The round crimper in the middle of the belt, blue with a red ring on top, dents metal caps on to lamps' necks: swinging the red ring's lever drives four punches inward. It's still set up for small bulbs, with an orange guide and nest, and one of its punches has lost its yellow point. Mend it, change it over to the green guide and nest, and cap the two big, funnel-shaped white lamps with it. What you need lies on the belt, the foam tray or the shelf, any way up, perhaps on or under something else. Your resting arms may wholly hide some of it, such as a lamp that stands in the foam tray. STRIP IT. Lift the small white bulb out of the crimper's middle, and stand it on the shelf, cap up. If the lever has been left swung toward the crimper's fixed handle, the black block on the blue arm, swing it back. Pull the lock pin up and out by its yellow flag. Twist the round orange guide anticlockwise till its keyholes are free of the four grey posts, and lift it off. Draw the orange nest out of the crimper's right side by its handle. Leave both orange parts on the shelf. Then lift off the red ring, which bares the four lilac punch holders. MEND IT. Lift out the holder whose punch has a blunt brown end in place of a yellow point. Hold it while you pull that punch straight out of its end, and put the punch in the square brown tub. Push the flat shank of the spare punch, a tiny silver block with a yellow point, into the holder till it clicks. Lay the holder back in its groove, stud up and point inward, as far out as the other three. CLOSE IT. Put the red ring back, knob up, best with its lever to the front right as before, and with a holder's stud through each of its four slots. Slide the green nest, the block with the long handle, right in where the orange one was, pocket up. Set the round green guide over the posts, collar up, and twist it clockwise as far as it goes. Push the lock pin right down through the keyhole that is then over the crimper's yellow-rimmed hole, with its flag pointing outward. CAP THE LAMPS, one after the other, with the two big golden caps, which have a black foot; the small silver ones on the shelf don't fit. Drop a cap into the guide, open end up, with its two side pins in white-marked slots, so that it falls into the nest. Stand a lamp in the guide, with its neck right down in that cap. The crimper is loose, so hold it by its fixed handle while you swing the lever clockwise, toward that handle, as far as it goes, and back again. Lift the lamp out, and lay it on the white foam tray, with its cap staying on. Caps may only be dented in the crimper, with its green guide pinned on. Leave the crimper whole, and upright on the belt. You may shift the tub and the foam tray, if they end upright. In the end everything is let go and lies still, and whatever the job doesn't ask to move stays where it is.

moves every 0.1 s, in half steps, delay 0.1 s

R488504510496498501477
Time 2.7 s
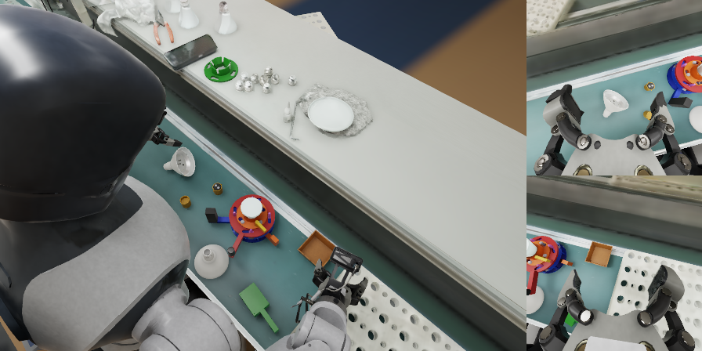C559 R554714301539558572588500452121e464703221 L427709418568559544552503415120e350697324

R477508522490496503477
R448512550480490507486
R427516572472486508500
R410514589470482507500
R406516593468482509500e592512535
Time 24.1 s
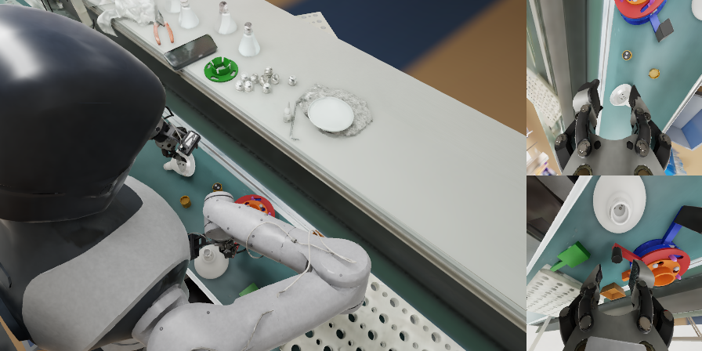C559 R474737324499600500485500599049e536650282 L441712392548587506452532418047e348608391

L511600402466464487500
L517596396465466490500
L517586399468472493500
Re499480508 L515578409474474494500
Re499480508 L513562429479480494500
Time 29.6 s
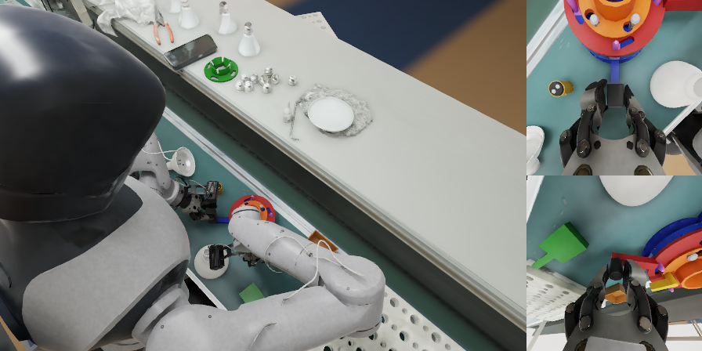C559 R491749320500600501485499599026e540646272 L457753359561579498497499400026e405636402

R494500502502500499520e497488515 Le522494492
R493498501e498488510 L497502503
R498480504
R497462505
R498450507503502500500
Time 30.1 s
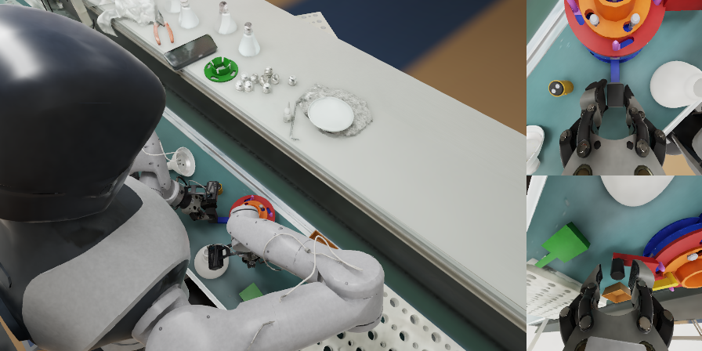C559 R490747320501600500485500599048e540644274 L457753359561579498497500400026e408635401

R499446508 Le520494493
R503460513503508500482 Le525494489
R504474517503512500482 L497502503
R510486531500530500489
R516492547502544499500e494496518
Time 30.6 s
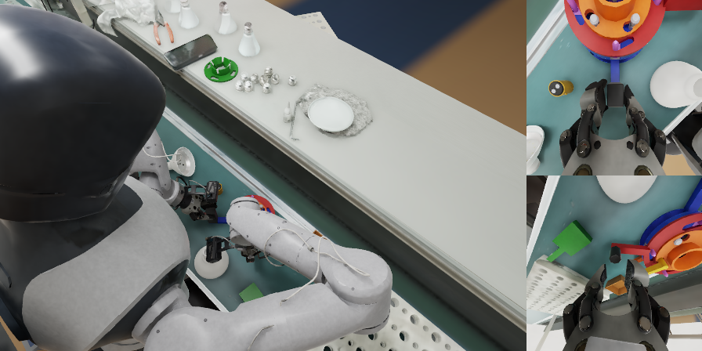C559 R491738321500600500495500600032e540639273 L457753359561579498497500400026e411634400

R518494555504550499500 Le518496493
R515494552503552500500 Le522496489
R518496553501552502500 L497502503
R517496554501550502500
R516498550503548500500
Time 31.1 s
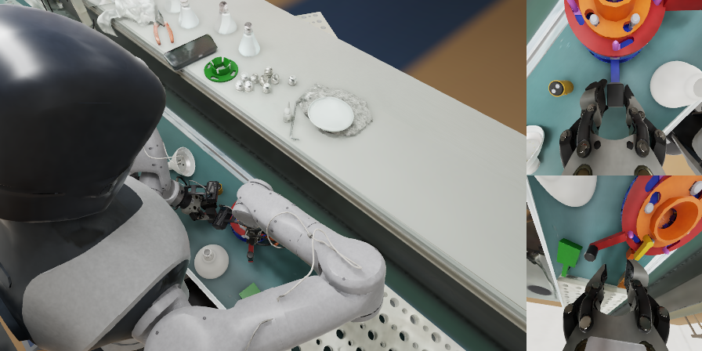C559 R496737334500600500541500591031e539639278 L457753359561579498497500400026e414633399

R513498549503546500500e491522518
R509498539500538500500e492520515 Le521496490
R504498533501530502500 Le524496488
R501498523501520502500 L497502503
R502498514500512500500
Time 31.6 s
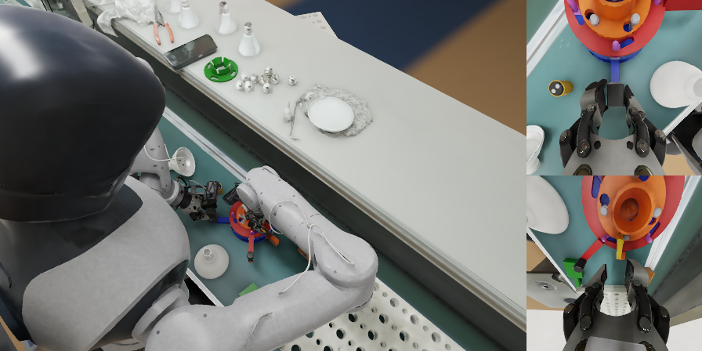C559 R500737343501600501570499571031e537643281 L457753359561579498497500400026e416633398

R499500508
R497500505
R495498504
R495498504
R498498504
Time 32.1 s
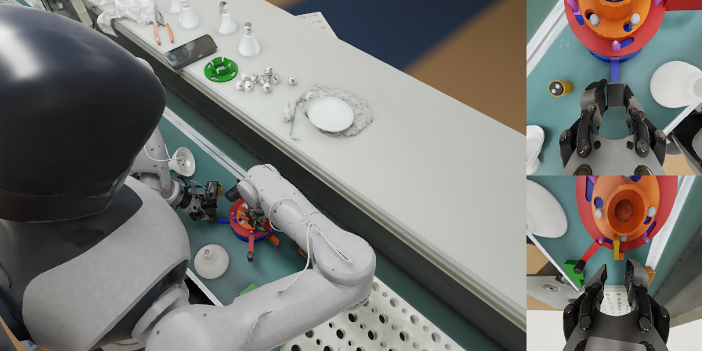C559 R500737344501600500573499569031e537643282 L457753359561579498497500400026e416632398

R498500501
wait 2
R500514503
R500530503500498503500
R502546499
R502554496
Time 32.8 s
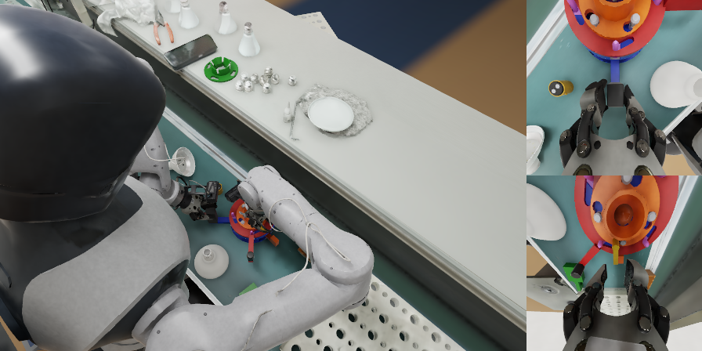C559 R500740345500600501572499569031e536645283 L457753359561579498497500400026e416632398

R499542496
R499528496
R500512500500498500470
R500504497500498500470
R502502499500500500483
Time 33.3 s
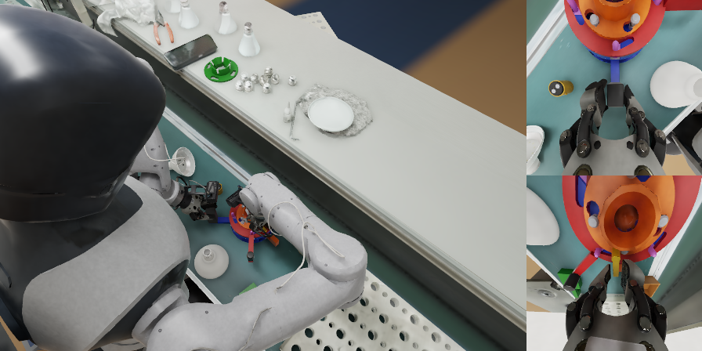C559 R500748345500600501572500569014e535649284 L457753359561579498497500400026e416632398

R502502499500500500491
R500502497500500500491
R500502497500500500491
R500502500
R500502500
R500502497
R500502497
R500502500
R500500500
R500502497
R500502497
R500484500
R500468500
R500444500
R500430500
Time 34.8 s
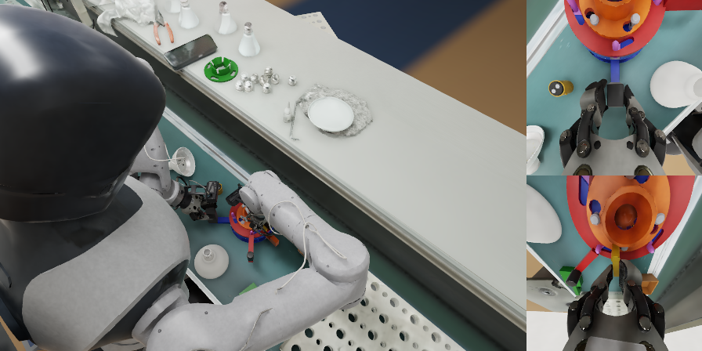C559 R500744344500600500572500569010e536647283 L457754359561579498497500400026e416632398

R501436502
R504448502
R507470499
R506484498
R523494468499506498491
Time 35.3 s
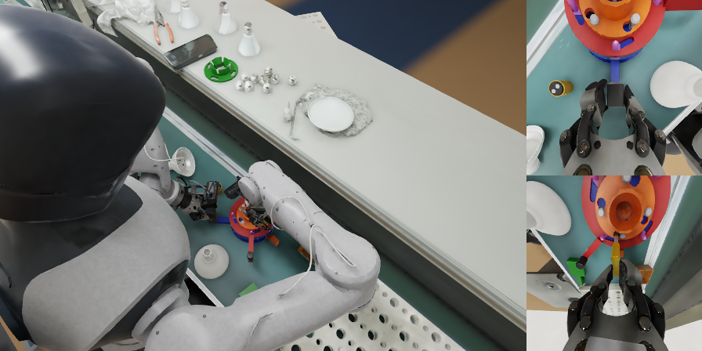C559 R500732344500600501572500569010e538641279 L457754359561579498497500400026e416632398

R539500441500510500491e522482442
R561506412500516500491e529484405
R574506396499518498491
R578506387499520498491
R575506387500520500491
